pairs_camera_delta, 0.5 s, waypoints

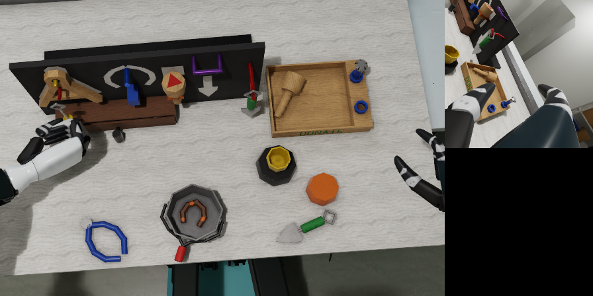R 326 -6 1022, -68 -65 35, 37 -71 -59, 57, tips -5 53 202, 1 123 199, -12 80 139, -35 88 135, -57 99 133. L -303 -55 1164, -6 -78 62, 100 0 8, 19, tips -15 88 186, -7 160 172, 5 111 123, 28 117 119, 51 127 115. Camera 1231, 0 -30 -95

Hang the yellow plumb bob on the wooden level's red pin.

R: position x=+0 y=+0 z=+0 grip=+4 thumb thumb_x=+0 thumb_y=+1 thumb_z=+0 ring ring_x=+0 ring_y=+0 ring_z=+0 | L: position x=-2 y=-3 z=+0 rotation rx=+0.4 ry=-2.0 rz=+2.2 grip=-19 thumb thumb_x=+0 thumb_y=+0 thumb_z=+0 index index_x=+0 index_y=+1 index_z=+0
